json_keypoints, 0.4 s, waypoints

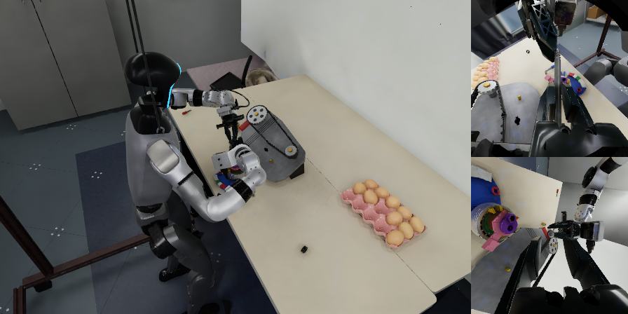R 238 -37 158, 7 91 -41, -13 42 90, 32. L 258 22 137, -23 -87 -43, -88 37 -30, 11. Camera -68 -805 863, 28 68 -67, 93 -38 0
{"right": {"points": [229.5, -146.0, 207.1, 241.3, -47.8, 134.5, 234.3, -26.2, 180.8]}, "left": {"points": [284.9, 126.8, 188.1, 244.2, 27.6, 132.0, 271.3, 16.1, 141.2]}}

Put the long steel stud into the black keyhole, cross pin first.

{"right": {"points": [231.9, -127.4, 195.8, 243.8, -29.2, 123.2, 236.9, -7.7, 169.2]}, "left": {"points": [285.0, 126.8, 188.0, 249.0, 25.6, 133.6, 266.5, 18.1, 139.5]}}
